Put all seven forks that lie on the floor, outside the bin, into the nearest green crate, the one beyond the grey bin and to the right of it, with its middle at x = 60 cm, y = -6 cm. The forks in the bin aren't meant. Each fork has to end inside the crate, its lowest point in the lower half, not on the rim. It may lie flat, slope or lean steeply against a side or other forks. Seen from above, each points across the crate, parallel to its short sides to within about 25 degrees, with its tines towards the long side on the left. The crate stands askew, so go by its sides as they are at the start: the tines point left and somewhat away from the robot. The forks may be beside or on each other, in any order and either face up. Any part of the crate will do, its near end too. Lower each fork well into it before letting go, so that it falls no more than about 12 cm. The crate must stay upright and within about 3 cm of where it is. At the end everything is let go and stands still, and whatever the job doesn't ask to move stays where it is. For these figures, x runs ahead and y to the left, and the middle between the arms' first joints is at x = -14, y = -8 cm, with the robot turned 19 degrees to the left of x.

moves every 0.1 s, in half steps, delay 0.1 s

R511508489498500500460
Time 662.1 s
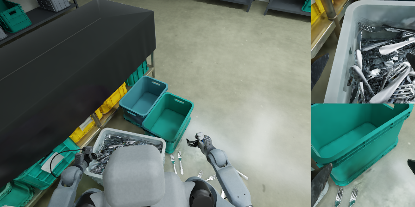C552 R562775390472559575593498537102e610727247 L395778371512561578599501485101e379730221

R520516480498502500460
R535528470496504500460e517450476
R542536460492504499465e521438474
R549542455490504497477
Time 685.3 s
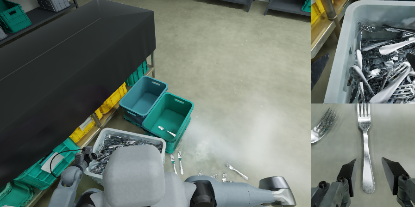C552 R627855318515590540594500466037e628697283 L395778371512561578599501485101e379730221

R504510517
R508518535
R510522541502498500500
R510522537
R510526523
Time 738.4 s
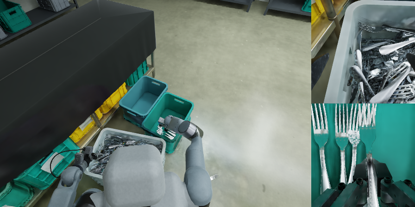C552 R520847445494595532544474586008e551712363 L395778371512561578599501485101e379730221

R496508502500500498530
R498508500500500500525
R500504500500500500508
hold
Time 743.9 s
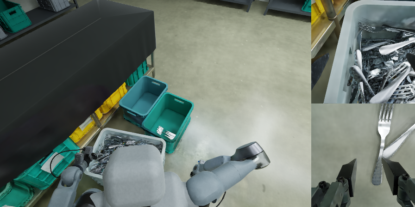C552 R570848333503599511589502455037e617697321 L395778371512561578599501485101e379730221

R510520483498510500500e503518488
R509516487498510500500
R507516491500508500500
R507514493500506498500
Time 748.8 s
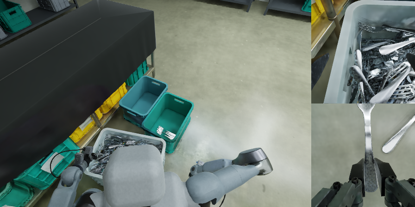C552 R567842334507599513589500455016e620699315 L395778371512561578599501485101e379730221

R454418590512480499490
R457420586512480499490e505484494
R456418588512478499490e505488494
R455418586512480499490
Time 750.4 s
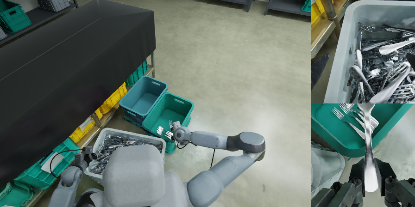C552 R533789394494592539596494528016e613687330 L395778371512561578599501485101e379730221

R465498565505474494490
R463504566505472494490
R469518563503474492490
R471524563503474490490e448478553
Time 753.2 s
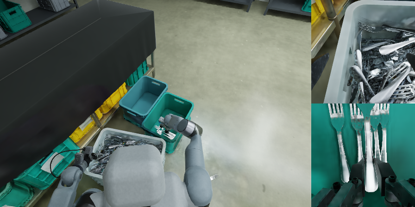C552 R522847435498599517552487584016e549708364 L395778371512561578599501485101e379730221

R498512502
R500510502500498498523
R500510502498498498523
R496506502500498500519
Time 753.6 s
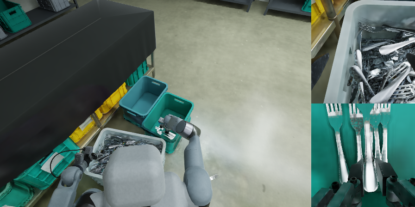C552 R522849435499599517551486585025e547711363 L395778371512561578599501485101e379730221

R500504502500500500506
hold
hold
hold
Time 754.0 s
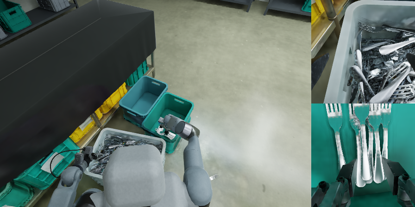C552 R522850435499599516551487585037e547711363 L395778371512561578599501485101e379730221

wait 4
R500470496504502504500
R499442492505504507500
R500408482509506513500
R495390469512506515500
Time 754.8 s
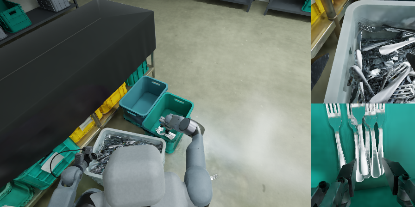C552 R524843435497598520553485583037e555703364 L395778371512561578599501485101e379730221

R499386454512508515500
R495388449514508518500
R500392442514510518500
R509394437516514516500
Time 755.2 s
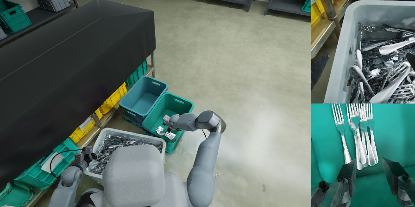C552 R527820428490594532561481577037e577684359 L395778371512561578599501485101e379730221

R514400429517518514500
R518406423515520514500
R527420418513526513500
R535434415513530511500
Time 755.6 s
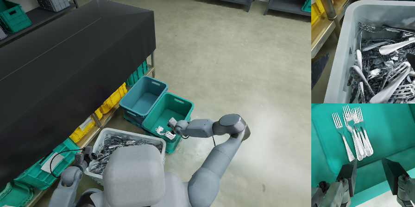C552 R533801416488588546574477563037e598675346 L395778371512561578599501485101e379730221

R533462421509530509500
R528484429505528509500
R529500437505528507500
R533514435506530505500
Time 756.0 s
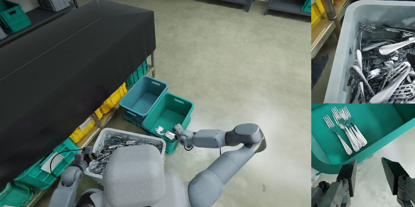C552 R541794403495584554587477543037e610676333 L395778371512561578599501485101e379730221

R533526435504528504500e523538474
R533534435502528504500e518540478
R532536441502530504500
R528540445502530504500
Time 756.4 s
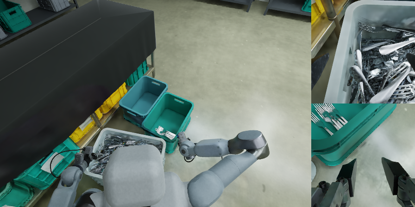C552 R549799391506581558595478522037e614682329 L395778371512561578599501485101e379730221

R532544447500530504500
R530546447500528502500
R530544449500528502500
R527548451498528502500e494544503
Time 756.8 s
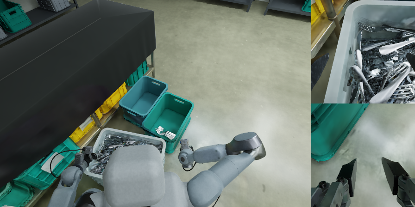C552 R556807381517581556598480500037e613689330 L395778371512561578599501485101e379730221

R533548455498532502500
R531550455496532502500
R533550457494532501500
R532548459494534503500
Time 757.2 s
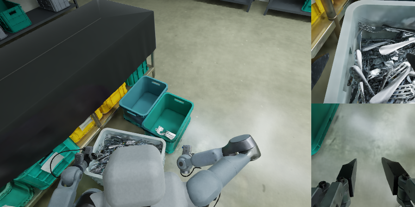C552 R563817371528582550596481478037e611697331 L395778371512561578599501485101e379730221

R534546459494534503500
R534546459492534503500
R536546460492534503500
R534544461492534503500e506532479
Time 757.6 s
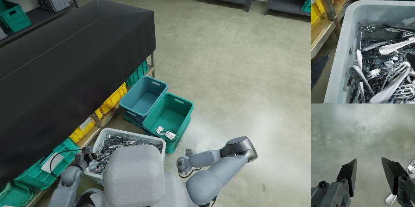C552 R570827362536586536588481456037e610702331 L395778371512561578599501485101e379730221

R537542458490534503500e509532473
R543540456488536501500
R543538458488536501500
R540536460490534503500
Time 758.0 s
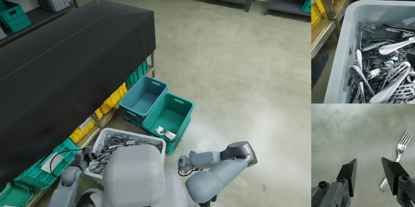C552 R576835353542589519575478438037e611708327 L395778371512561578599501485101e379730221

R543536458491534505500e518516460
R545536456493536505500e521516454
R541540454495536508500
R536538462499532508500
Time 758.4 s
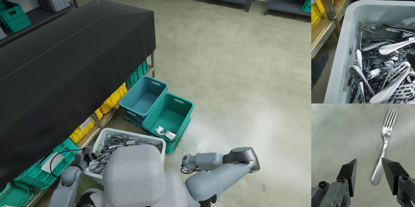C552 R583843343540592503559477423037e614711321 L395778371512561578599501485101e379730221

R529524475500520504500
R522520480502518504500
R516522484503518506500e514510461
R522520482504516504500e515512457
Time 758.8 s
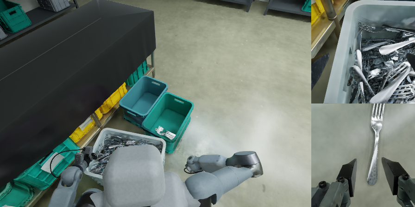C552 R587849338535594497547480414037e616712316 L395778371512561578599501485101e379730221

R516518484504514504500
R511514487502512504500
R509506493502508502500
R508506497504506500500e507508477
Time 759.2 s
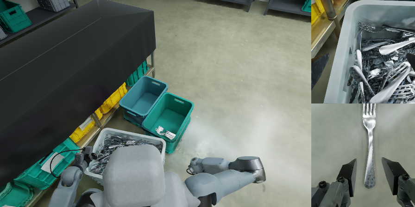C552 R590853335532595496540483410037e618713310 L395778371512561578599501485101e379730221

R509508493504508502500e507510471
R509510489502510502500
R511510491504510502500
R506508497504506502500
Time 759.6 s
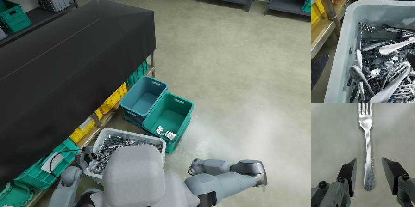C552 R590855334530595497536486408037e619714306 L395778371512561578599501485101e379730221

R509502495
R506498501e501506486
R504498500e501506486
hold
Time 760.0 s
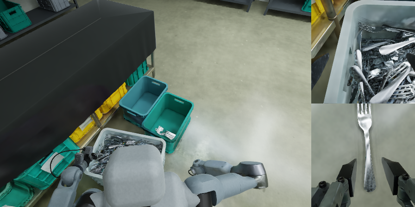C552 R591855334529596498535487407037e619715304 L395778371512561578599501485101e379730221

R504498498
R504498502
hold
hold
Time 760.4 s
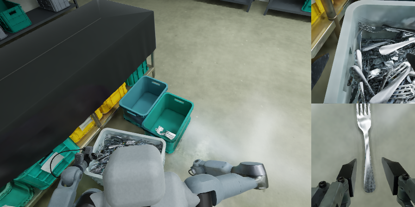C552 R591855334529596498534487407037e620715304 L395778371512561578599501485101e379730221

hold
hold
hold
R514514503
R527528507
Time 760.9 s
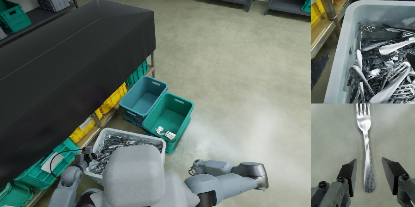C552 R592856334529596498534487407037e620715304 L395778371512561578599501485101e379730221

R526526505
R512518501
R506522503e494526483
R506530503e490534481
